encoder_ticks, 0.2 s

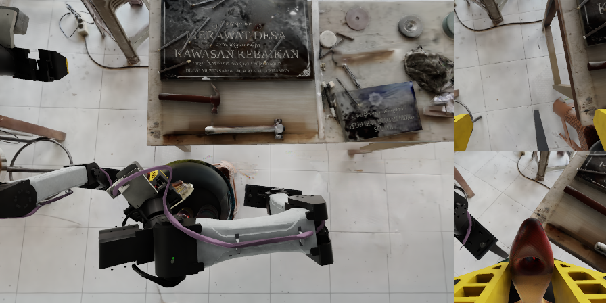R joints 101 93 97 -67 38 50, 29 66 292, 53 47 -70, 67 -74 1, 30. L joints 12 78 98 -84 6 11, 276 349 317, 45 -2 -89, -1 -100 2, 94. Camera 59 -98 817, 12 -3 -99, 11 -99 4
3202,3101,3152,1280,2480,2612,30,2181,2937,3165,1092,2120,2168,94

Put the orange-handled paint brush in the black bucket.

3209,3078,3021,1379,2480,2619,0,2181,2937,3165,1092,2120,2168,94
